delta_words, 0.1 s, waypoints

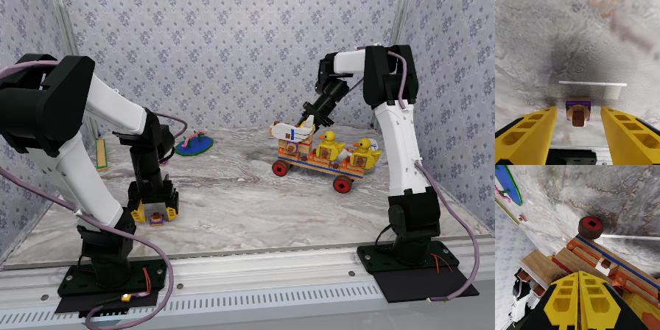R 162 384 850, -61 75 -24, 79 56 -26, 0. L -227 491 595, 0 100 0, 99 0 13, 59. Camera 510, 0 50 87, 100 0 0

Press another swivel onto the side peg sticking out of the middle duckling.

R right 1 tipnear 1 L right 0 tipaway 0
